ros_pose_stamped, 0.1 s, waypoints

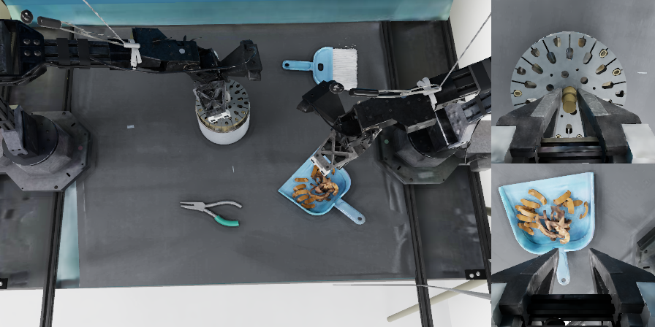R -61 -226 154, 0 0 -100, 61 -80 0, 29. L 85 26 135, 5 -25 -97, -98 -18 0, 14. Camera -319 -11 993, 28 -2 -96, -2 -100 1
right_pose: {position: {x: -0.0607, y: -0.2262, z: 0.1541}, orientation: {x: -0.948, y: -0.319, z: -0.002, w: 0.002}}
right_gripper: {position: 0.0287}
left_pose: {position: {x: 0.0853, y: 0.0257, z: 0.1345}, orientation: {x: 0.762, y: -0.634, z: 0.102, w: 0.082}}
left_gripper: {position: 0.0140}

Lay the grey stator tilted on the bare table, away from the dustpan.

right_pose: {position: {x: -0.0609, y: -0.2262, z: 0.1538}, orientation: {x: -0.948, y: -0.319, z: -0.002, w: 0.004}}
right_gripper: {position: 0.0296}
left_pose: {position: {x: 0.0851, y: 0.0157, z: 0.1945}, orientation: {x: 0.756, y: -0.632, z: 0.132, w: 0.106}}
left_gripper: {position: 0.0000}
